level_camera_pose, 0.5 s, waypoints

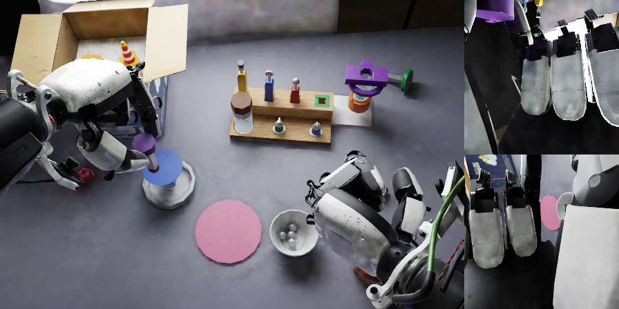R 138 566 271, 24 73 64, 95 -4 -32, 40, tips 39 104 69, 43 39 74, 22 73 5, 37 71 -9, 48 71 -25. L -152 543 309, 84 50 -22, 25 2 97, 26, tips 45 -96 70, 44 -44 73, 22 -72 11, 34 -72 -3, 47 -70 -18. Camera 712, -7 88 47, 100 8 0
R534641318524573564595496468040t500500500i500500500m500500500r500500500l500500500 L462636327584550478525502597026t500500500i500500500m500500500r500500500l500500500

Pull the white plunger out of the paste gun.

R534641318524573564595496468046 L449649310584549476528500596013
